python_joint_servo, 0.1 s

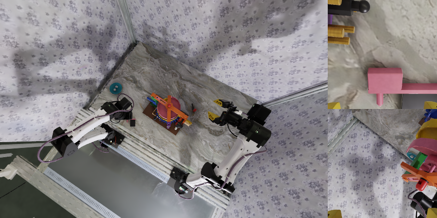R joints -3 117 137 -88 -56 71, 422 -185 328, 25 82 -52, -79 -14 -59, 58. L joints -15 66 39 -61 0 -46, 161 268 56, 3 1 -100, 54 -84 1, 55. Camera 168 -44 942, 20 11 -97, 50 -87 0
right.servo_j([-0.060, 2.050, 2.385, -1.533, -0.983, 1.233])
right.gripper.move(0.058)
left.servo_j([-0.258, 1.157, 0.684, -1.072, -0.009, -0.794])
left.gripper.move(0.055)

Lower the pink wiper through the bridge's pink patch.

right.gripper.move(0.057)
left.servo_j([-0.259, 1.202, 0.614, -0.950, -0.009, -0.783])
left.gripper.move(0.056)
